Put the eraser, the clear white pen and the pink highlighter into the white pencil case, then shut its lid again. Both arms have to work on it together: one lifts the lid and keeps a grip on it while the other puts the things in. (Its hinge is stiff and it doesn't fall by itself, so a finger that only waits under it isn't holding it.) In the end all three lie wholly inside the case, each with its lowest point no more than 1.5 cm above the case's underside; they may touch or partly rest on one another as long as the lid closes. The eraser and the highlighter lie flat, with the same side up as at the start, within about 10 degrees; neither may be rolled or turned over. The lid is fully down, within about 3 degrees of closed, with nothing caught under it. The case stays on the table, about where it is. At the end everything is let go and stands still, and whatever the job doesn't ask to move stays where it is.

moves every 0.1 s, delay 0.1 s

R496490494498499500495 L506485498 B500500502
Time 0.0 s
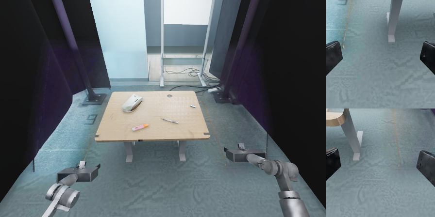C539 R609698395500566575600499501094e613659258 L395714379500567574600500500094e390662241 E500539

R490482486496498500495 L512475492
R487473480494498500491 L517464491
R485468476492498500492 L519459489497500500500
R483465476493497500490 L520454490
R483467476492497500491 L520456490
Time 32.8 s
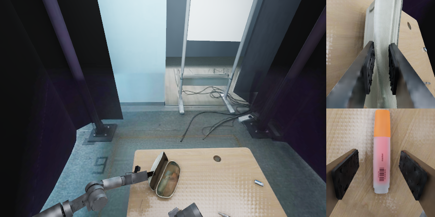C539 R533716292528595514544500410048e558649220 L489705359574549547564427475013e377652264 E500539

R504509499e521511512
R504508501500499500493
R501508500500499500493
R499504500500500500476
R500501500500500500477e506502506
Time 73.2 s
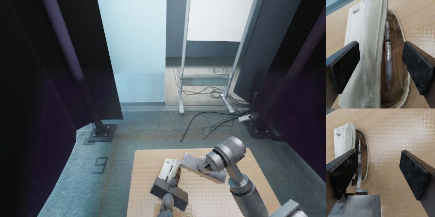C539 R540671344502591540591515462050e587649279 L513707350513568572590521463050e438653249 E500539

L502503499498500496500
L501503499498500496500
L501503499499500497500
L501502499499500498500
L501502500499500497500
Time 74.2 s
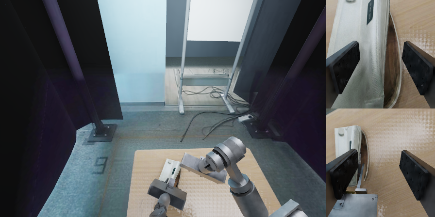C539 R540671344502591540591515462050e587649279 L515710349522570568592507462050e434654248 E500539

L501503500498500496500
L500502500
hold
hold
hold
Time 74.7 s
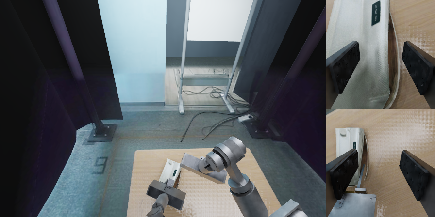C539 R540671344502591540591515462050e587649279 L514712349524571566593503462050e432655249 E500539

hold
L500500500
L501502500501499500500
L501503500
L501503500
hold
L500501500
L500502500
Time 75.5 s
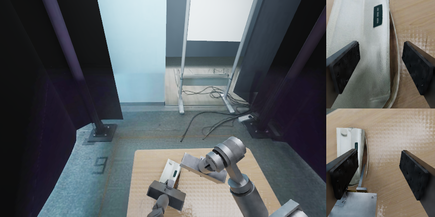C539 R540671344502591540591515462050e587649279 L515713349524570568593504463050e432655249 E500539

L500502500
L500500500
hold
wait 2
L494477497
L487454495
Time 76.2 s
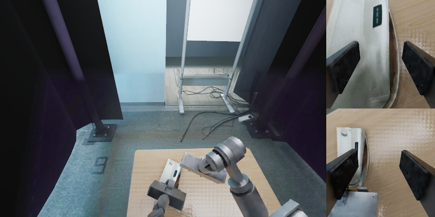C539 R540671344502591540591515462050e587649279 L514710349524570567593503464050e432655248 E500539

L484449493
L485448493
L492470496
L497493499
hold
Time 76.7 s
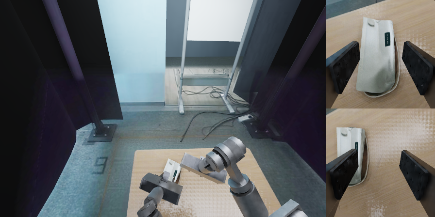C539 R540671344502591540591515462050e587649279 L509690347525569568593503463050e430656246 E500539

hold
hold
hold
hold
hold
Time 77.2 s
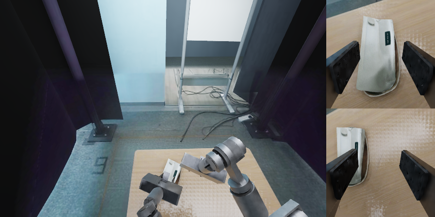C539 R540671344502591540591515462050e587649279 L509690347524569568593503463050e430656245 E500539

hold
hold
hold
hold
hold
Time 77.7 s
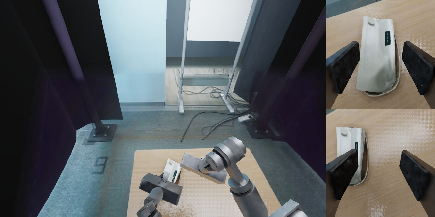C539 R540671344502591540591515462050e587649279 L509690347524569568593503463050e430656245 E500539

hold
hold
hold
hold
hold
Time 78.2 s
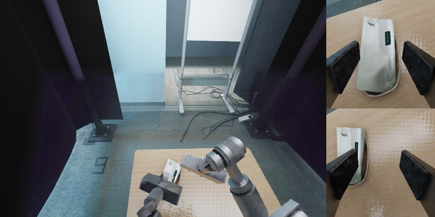C539 R540671344502591540591515462050e587649279 L509690347524569568593503463050e430656245 E500539

done
